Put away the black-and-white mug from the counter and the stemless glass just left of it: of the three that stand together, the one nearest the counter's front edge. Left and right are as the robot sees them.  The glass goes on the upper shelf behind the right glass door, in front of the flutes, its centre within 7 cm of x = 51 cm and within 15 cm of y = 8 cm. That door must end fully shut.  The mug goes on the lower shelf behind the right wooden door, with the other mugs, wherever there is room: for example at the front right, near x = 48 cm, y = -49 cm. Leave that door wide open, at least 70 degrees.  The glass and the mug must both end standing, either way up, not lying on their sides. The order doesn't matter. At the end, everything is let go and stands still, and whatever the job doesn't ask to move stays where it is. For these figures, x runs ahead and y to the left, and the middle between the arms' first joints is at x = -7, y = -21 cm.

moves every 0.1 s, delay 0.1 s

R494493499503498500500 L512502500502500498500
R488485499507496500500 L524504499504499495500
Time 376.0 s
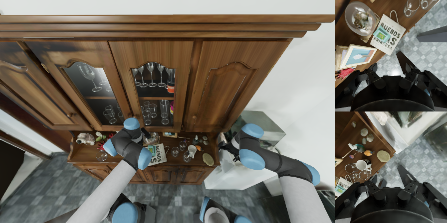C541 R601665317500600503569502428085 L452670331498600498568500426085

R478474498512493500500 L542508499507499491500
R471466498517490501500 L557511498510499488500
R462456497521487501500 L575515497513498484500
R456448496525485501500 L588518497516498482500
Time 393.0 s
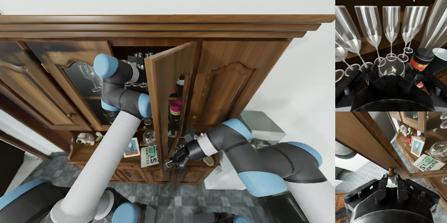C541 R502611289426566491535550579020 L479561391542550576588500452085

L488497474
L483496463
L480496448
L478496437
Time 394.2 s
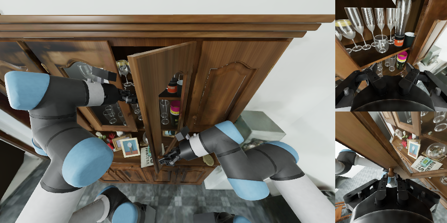C541 R492611293425566502546550573020 L460562342551550570581499442085

R458498517500516502490 L410522467498509501500
R453498523500519502490 L403538468496510504500
R448498528500521501490 L397553468495512506500
R445499534500523501490 L413578473494512506500
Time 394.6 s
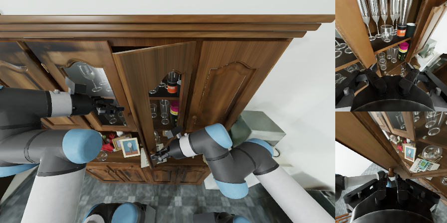C541 R481611300426566514557550565020 L436572334555555563576500434085

R444499538500524501490 L431599478494512506500
R445499542500524501490 L459613485495511504500
R447500545500525501490 L480622492496509504500
R449500549500525501490 L492624495497508503500
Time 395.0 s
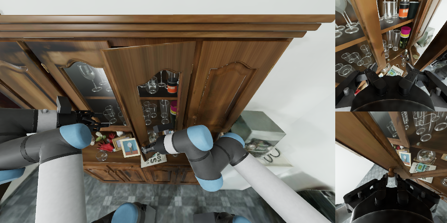C541 R470611309430566527568550553020 L423593331557560556570500428085

R452500552500525500490 L497622496497508503500
R455500555500525500490 L498615497498507502500
R458500557500526500490 L497608497498507502500
R462500559500526500490 L497595497498506502500
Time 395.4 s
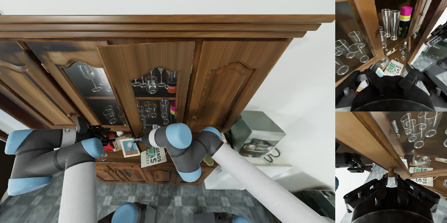C541 R459611322437567541578550538020 L422622331559562551565500424085

R465501561500526500490 L497585498498505502500
R469501562500525501490 L498571498499504502500
R473501562501524501490 L498560499499504502500
R478501558501522501490 L498543499
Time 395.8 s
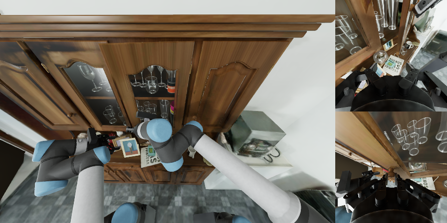C541 R452612337448567553584550521020 L422641330561564548562500421085

R482500554500521500490 L498528499
R487500547500518500490 L499516499
R490500541500516500490 L499509499
R493500533500513500490 L499505500
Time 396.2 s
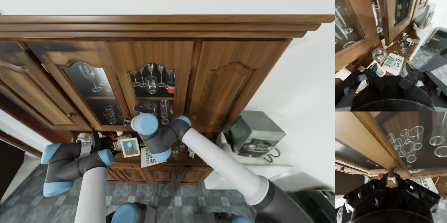C541 R448612350457567561587550507020 L422647330561564546560500420085

R495500527500510500490 L499503500
R497500520500508500490 L499502500
R498500514500506500490
R498500510500504500490
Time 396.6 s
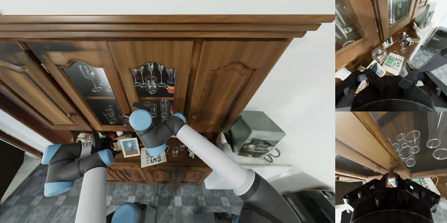C541 R447612356462567564587550500020 L421648330561565546560500420085

R499500508500503500490
R499500507
R499500506500502500490
R499500504
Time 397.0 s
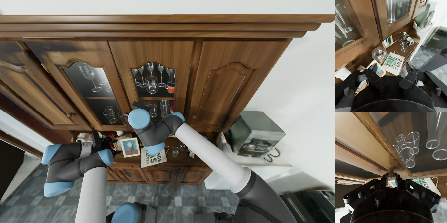C541 R447612358464567565587549498020 L421648330561565546560500420085

R499500503
R499500502
R500500502
R500500502
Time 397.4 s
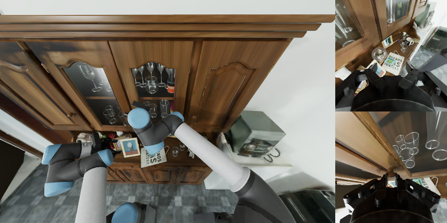C541 R447612358464567565587549497020 L421648330561565546560500420085

hold
R500500502
hold
R500500502500501501539 L512504500
R500500502500501501539 L523508500
R500500502500501501539 L540515500500500499500
R499500502501501501539 L554521500
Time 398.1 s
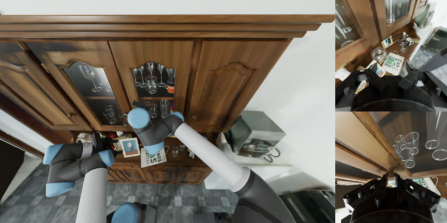C541 R447612358464567565587549497029 L424649330561565546560500420085

R502494496501501501540 L571527500501499498500
R504488489501501500540 L584532500
R509477476500500500526 L599537501
R514466464500500500526 L609541501
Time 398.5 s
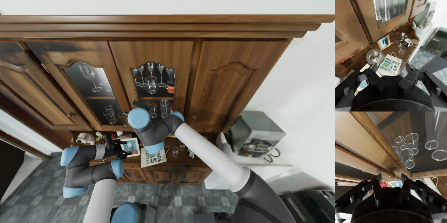C541 R448610358465566566587550496068 L442656330561564546561500421085

R536469461500500500516 L616545501500501499500
R557474461 L620548500500501500500
R580484463 L621550500499502501500
R597492466 L622551499
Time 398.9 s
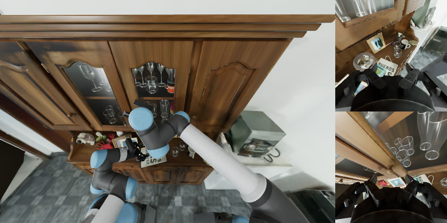C541 R460603348465566566587550496085 L473669331561565545560500420085

R609495467 L621553501499501501500
R616496467 L620555504
R621496474 L619558508500499501500
R624496480 L618560512500497501500
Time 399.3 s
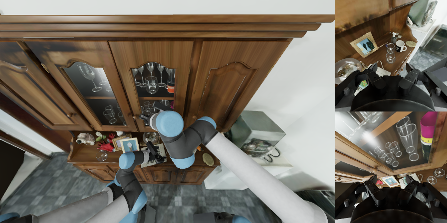C541 R483602342465566566587550496085 L498680332560566545560500420085

R625497493501499501500 L616561517500495501500
R625499504 L614562521500493501500
R618500512 L608558523500492501500
R612501516 L603554523500492500500
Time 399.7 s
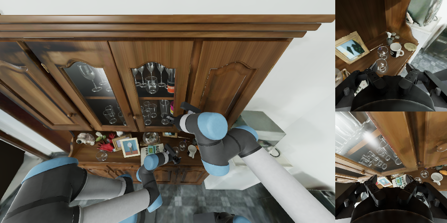C541 R513601341464566566586550497085 L526694336558567547563500422085

R599502516 L592547521500492500500
R589503515499499500500 L583542519500493500500
R573503513 L569534515500494500500
R561503510 L558528513500496500500
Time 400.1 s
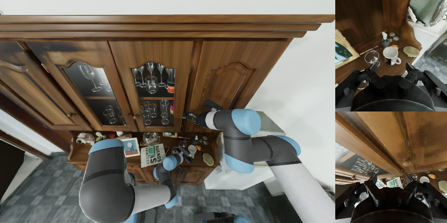C541 R537601345464566566586550497085 L548705341554567551568500427085

R541502506 L540519508
R526502503 L526512505
R513501500 L514507502
R506501499 L507504501
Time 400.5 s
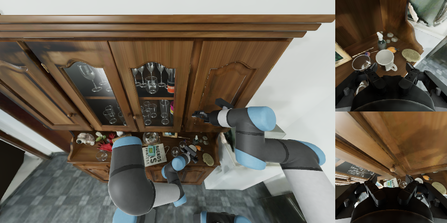C541 R547601347464566566586550497085 L557709343553567552570500428085

R502501498 L504502500
R500501498 L502501500
R499501498
R499501498
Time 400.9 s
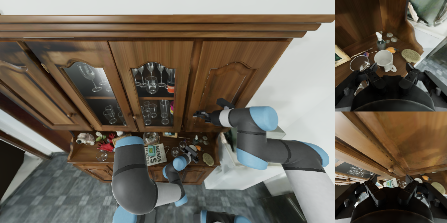C541 R548601347464566565586550497085 L558709343553567552570500428085

hold
hold
hold
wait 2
R497504506500500500460 L504503505500500500460
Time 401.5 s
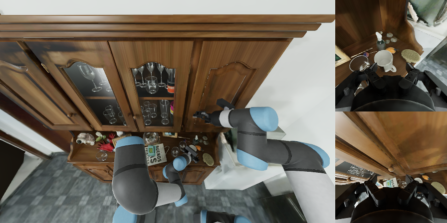C541 R548602346464566565586550497085 L558709343553567552570500428085

R494509511500500500460 L509507509500500500460
R491514517500500500460 L516511516500500500460
R490518521 L521514522
R489519522500499500468 L523518524500500500464
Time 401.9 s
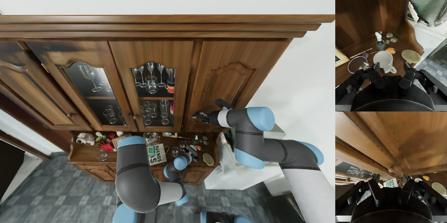C541 R546604349463566565586550497055 L561711345553567552570500428058

R489519522500499500483 L524522525500500500478
R491517519500500500493 L521525522500500500491
R492515516500500500493 L518527518500500500491
R494511512500500500490 L513525514
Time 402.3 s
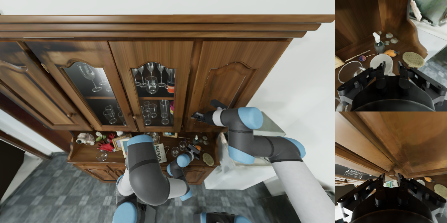C541 R544608353463566565586550498038 L566716350553567552570500428036

R496508508500500500490 L509522511
R498505505500500500486 L506516507500500500490
R499504503500500500486 L503510505500500500490
R499502502500500500489 L502506503500500500464
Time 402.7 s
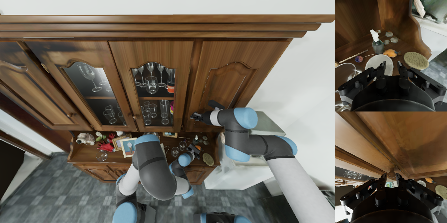C541 R543610355463566565586550498029 L568721352553567552570500428036

R500501502500500500490 L500503502500500500464
R500501501500500500489 L500502501500500500473
R500500500500500500490 L500501501500500500474
R501499499500500500480 L500501501500500500487
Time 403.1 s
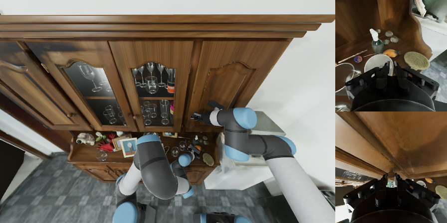C541 R543610355463566565587550498020 L569722353553567552570500428009

R501499499500500500480 L500501501499500500491
R501499498500500500480 L500501500499500500491
R500500498 L499501500499500500491
R501500493500497500490
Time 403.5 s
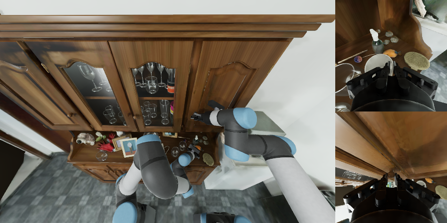C541 R543610355463566565587550498020 L569721353553567552570500428009

R502500488500495500490
R503499479500492500490
R504499472500490500490
R506499463500487500490
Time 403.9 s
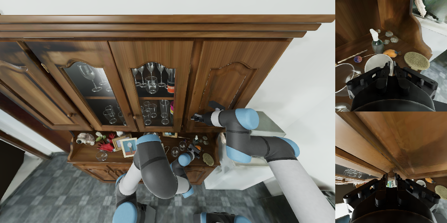C541 R544610352461566564587550501020 L569721353554567552570500428009

R507499456500485500490
R510499452501483501490
R512498450501482501490
R514498450501482501490
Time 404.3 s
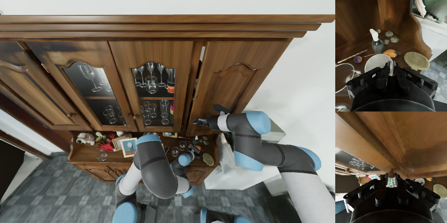C541 R546610342453566558586550512020 L569722353554567552570500428009

R515498452501482501490
R516498454501483501490
R516498457501483501490
R517498460501484501490
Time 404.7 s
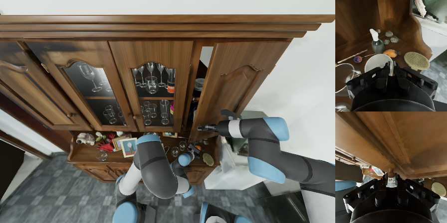C541 R550610330444566550582550527020 L569722353554567552570500428009

R517498462500485501490
R517498464500486501490
R517498465500486500490
R518498467500487500490
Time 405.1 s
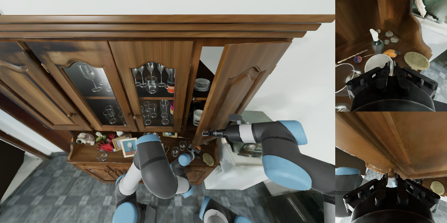C541 R554610322438566543579550535020 L569722353554567552570500428009

R519498468500487500490
R519498469500487500490
R520498470500487501490
R521499472500487500490
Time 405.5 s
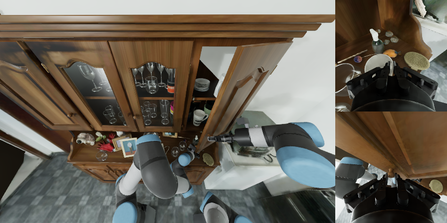C541 R558610315434566536575550544020 L569722353554567552570500428009

R523500473500488500490
R518500480500491500490
R513500486500494500490
R508500492500496500490
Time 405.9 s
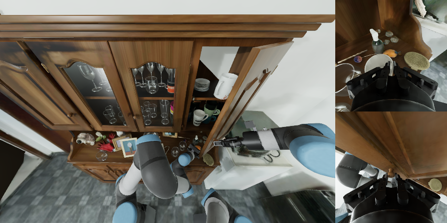C541 R563610309431566530570550550020 L569722353554567552570500428009

R504500496
R502500498
hold
hold
